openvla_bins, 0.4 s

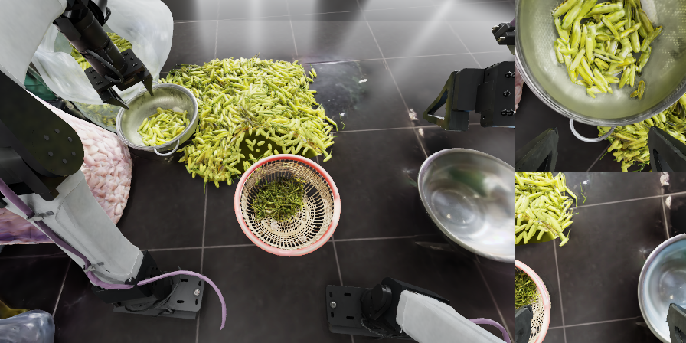R 299 -81 299, 5 -4 100, 100 6 -5, 90. L -287 -176 503, 2 35 93, 80 -56 20, 59. Camera 562, -4 -44 -90

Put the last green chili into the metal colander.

done
